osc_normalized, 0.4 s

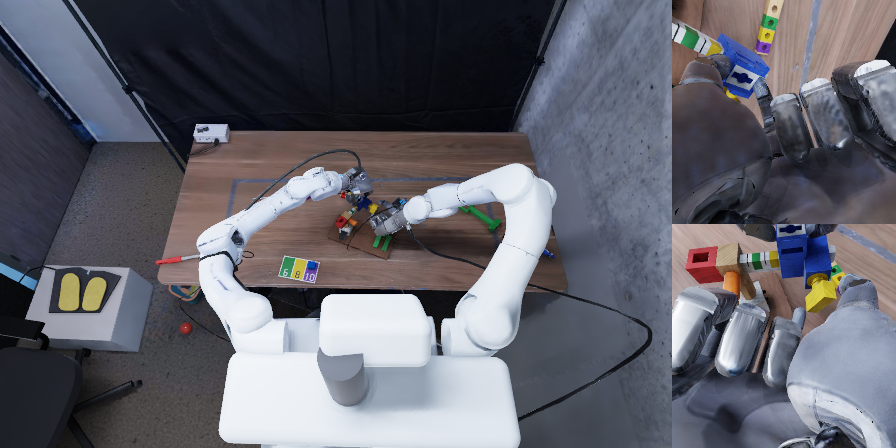R 556 -80 121, 81 51 -30, 54 -43 72, 46, tips -56 -137 240, -52 -192 241, -25 -147 137, -3 -149 133, 15 -155 126. L 585 -16 140, 20 20 -96, 74 -67 2, 25, tips -71 149 226, -72 185 227, -35 153 129, -16 156 127, 5 164 120. Camera -160 41 1321, 48 2 -88, -1 -100 -2

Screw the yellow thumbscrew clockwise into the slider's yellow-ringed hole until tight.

[0.036, 0.002, -0.059, -0.126, -0.415, 0.114, -0.02, 0.000, 0.000, 0.000, 0.000, 0.000, 0.000, 0.000, 0.000, 0.000, 0.000, 0.000, 0.000, 0.000, 0.000, 0.000, 0.000, 0.000, 0.000, 0.000, 0.000, 0.000, 1.00, 0.000, 0.000, 0.000, 0.000, 0.000, 0.000, 0.000, 0.000, 0.000, 0.000, 0.000, 0.000, 0.000, 0.000, 0.000]
